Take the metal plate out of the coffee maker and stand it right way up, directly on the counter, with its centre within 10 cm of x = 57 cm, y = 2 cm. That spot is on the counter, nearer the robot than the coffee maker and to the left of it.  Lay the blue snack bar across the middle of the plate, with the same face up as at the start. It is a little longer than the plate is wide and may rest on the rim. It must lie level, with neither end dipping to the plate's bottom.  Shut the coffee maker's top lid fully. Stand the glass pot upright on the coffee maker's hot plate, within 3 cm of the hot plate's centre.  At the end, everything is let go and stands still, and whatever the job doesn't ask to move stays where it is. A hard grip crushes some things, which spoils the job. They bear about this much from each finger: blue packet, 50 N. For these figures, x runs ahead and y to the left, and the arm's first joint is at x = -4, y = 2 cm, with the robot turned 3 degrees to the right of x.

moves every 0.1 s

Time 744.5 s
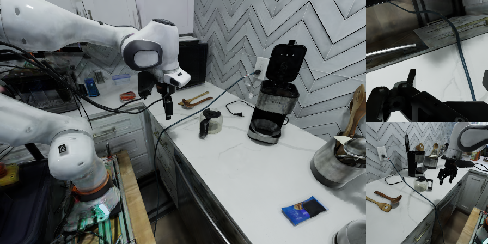C535 R482590395493599515480484597088e382507326

R515501497502502500460
R529501494504505499460
R543502491506507499460
R539501491506506499460
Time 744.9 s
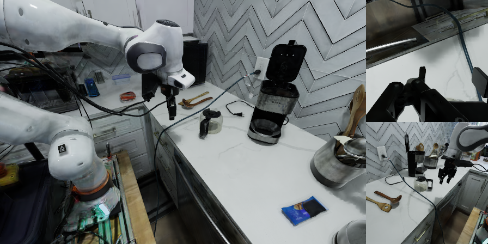C535 R488591393495598519485481597061e385506327

R543501491506506500467
R545501492507506499477
R550500493508507499487
R541500494506505499500
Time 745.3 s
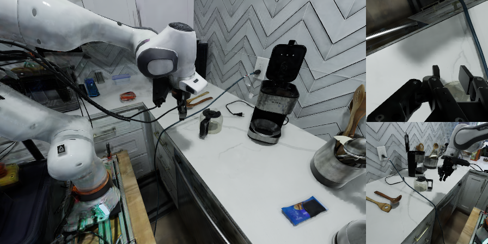C535 R499591390497597525491475596033e391504329

R543500494506506500500
R545500493507506499500
R551500492508507499500
R542501493506505499500
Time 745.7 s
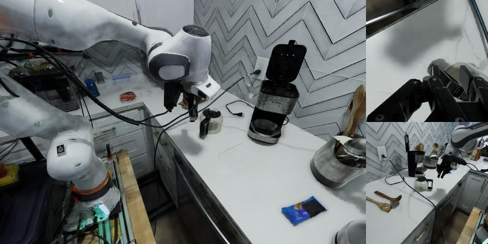C535 R511592388500595531497469595033e399502332

R543501492506506499500
R546501493507506499500
R551500491508507498500
R542501492506505499500
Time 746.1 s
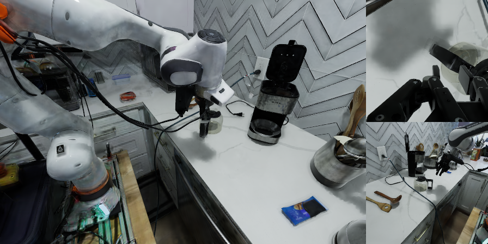C535 R522592386503593537504463593033e407501334

R544502491506506499500
R547501492506506498500
R552501491507507498500
R543501492505506498500
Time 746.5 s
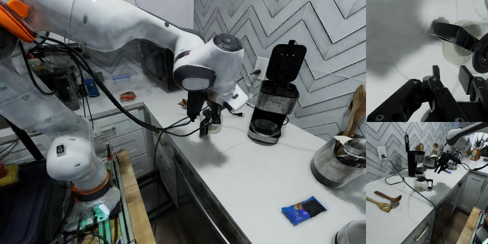C535 R533592383506591542510458590033e415501337

R545502491506506498500
R547502491506506498500
R552501489507507498500
R543501490505505498500
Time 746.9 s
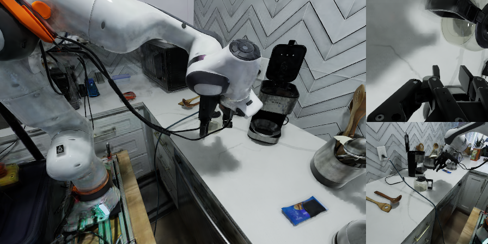C535 R545593381510588547515452587033e423501340

R545502490505506498500
R548502491506506498500
R553501490507507498500
R544502490505506498500
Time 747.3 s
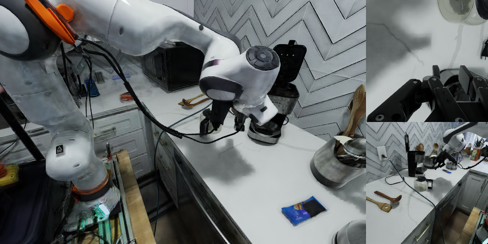C535 R557593378515585551521447582033e432503343

R545503490505506498500
R546502490506506499500
R549501490507506498500
R542501490506505499500
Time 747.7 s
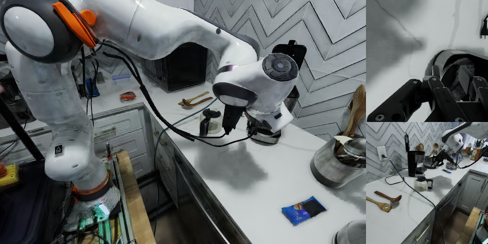C535 R568594376520582554526442578033e440506345

R538502491505504499500
R532501494505503500500
R529499495505502500500
R525499495505501500500
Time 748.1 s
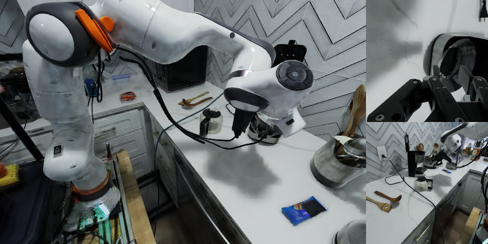C535 R577595374524580556529439574033e447508347

R521498495504501500500
R517499496504500500500
R514498497503500500500
R513498497503500500500
